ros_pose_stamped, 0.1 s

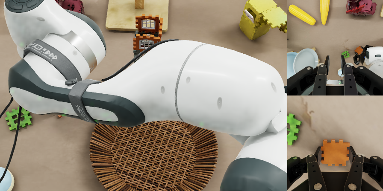R 469 214 10, 0 0 -100, 79 -62 0, 54. L 559 388 313, -1 0 -100, 5 -100 0, 28. Camera -7 2 867, 50 2 -86, 4 -100 0
right_pose: {position: {x: 0.4690, y: 0.2136, z: 0.0095}, orientation: {x: 0.900, y: 0.437, z: -0.001, w: 0.001}}
right_gripper: {position: 0.0539}
left_pose: {position: {x: 0.5587, y: 0.3884, z: 0.3132}, orientation: {x: 1.000, y: 0.024, z: -0.003, w: 0.001}}
left_gripper: {position: 0.0277}

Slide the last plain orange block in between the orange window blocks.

right_pose: {position: {x: 0.4694, y: 0.2143, z: 0.0224}, orientation: {x: 0.900, y: 0.436, z: -0.001, w: 0.000}}
right_gripper: {position: 0.0140}
left_gripper: {position: 0.0282}
